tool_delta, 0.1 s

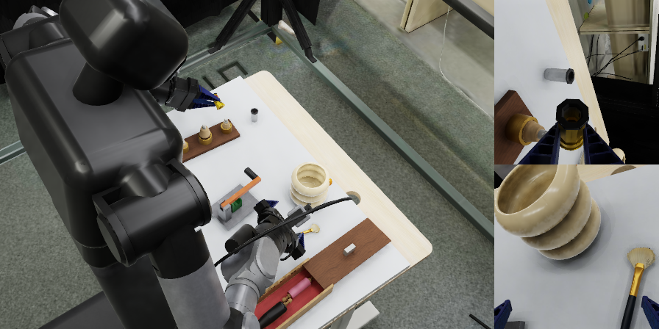R 109 1300 716, 39 56 73, 62 42 -66, 103. L -93 1263 1086, 87 45 18, 46 -89 1, 20. Camera 1369, 0 83 56, 100 0 0

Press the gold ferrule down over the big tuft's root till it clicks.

R481506462491492545501 L489505485493493543480
